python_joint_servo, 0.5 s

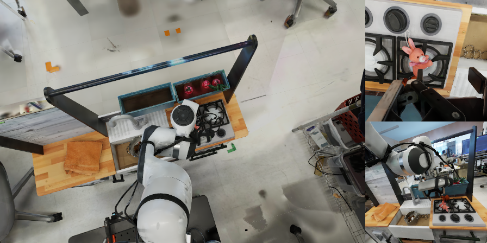R joints -19 52 -3 -92 4 151 -33, 657 -255 251, 9 -3 -100, -16 99 -5, 72. Camera 451 -199 1232, 24 -6 -97, -25 -97 0
arm.servo_j([-0.327, 0.912, -0.050, -1.608, 0.067, 2.627, -0.573])
arm.gripper.move(0.072)

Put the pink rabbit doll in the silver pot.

arm.servo_j([-0.380, 0.998, -0.029, -1.456, 0.028, 2.565, -0.714])
arm.gripper.move(0.073)
